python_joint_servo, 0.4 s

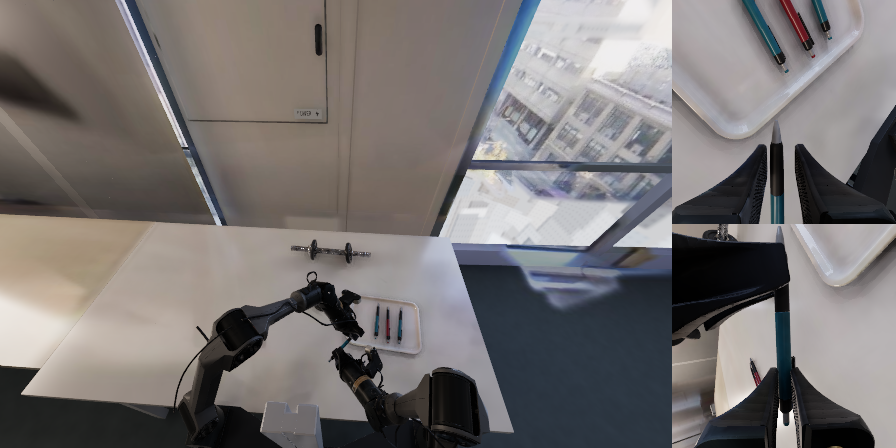R joints 79 93 -15 51 -49 71, 187 -38 84, 70 52 -49, -33 -37 -87, 9. L joints -45 117 -85 -37 54 15, 251 -84 91, -17 -47 -87, -58 -66 47, 21. Camera -100 -42 952, 71 4 -71, 6 -100 1
right.servo_j([1.380, 1.622, -0.267, 0.884, -0.863, 1.232])
right.gripper.move(0.009)
left.servo_j([-0.782, 2.034, -1.482, -0.649, 0.940, 0.266])
left.gripper.move(0.021)

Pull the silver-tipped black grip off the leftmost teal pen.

right.servo_j([1.380, 1.622, -0.267, 0.886, -0.864, 1.232])
right.gripper.move(0.000)
left.servo_j([-0.782, 2.042, -1.466, -0.660, 0.920, 0.284])
left.gripper.move(0.012)
